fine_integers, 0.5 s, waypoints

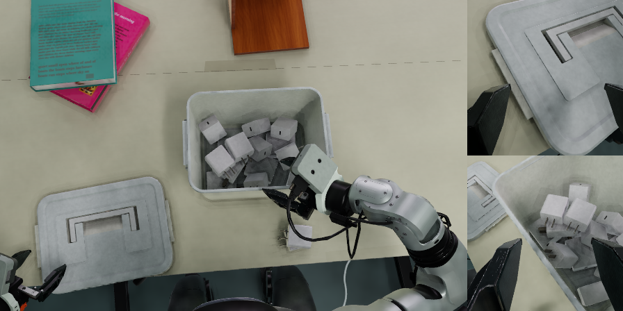R 252 -74 174, 44 73 -53, 81 -57 -12, 56. L 145 350 44, 67 -43 -61, -38 -90 22, 78. Camera 78 7 918, 28 -1 -96, -5 -100 0
25193,-7393,17351,-21258,-10180,-10937,5594,14457,35032,4351,25034,-3669,11359,7782

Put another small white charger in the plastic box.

19103,-9563,16831,-19866,-12189,-10488,6094,14463,35008,4352,25023,-3672,11364,7898
